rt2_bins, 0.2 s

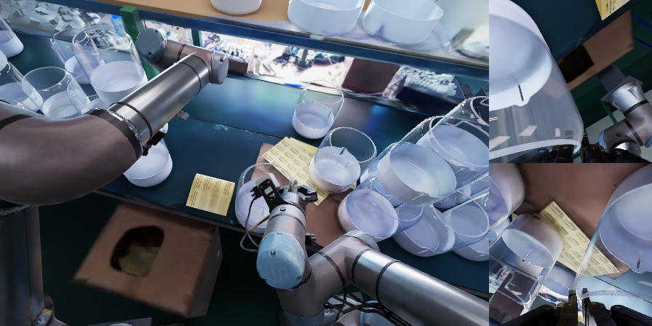R 352 -193 204, 74 -38 -56, 17 91 -39, 8. L 509 246 197, -70 45 -55, -70 -60 40, 10. Camera 72 5 757, 55 -10 -83, -10 -99 5

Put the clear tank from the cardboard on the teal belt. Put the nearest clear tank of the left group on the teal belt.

0 128 128 131 128 127 128 255 128 127 131 128 129 128 255
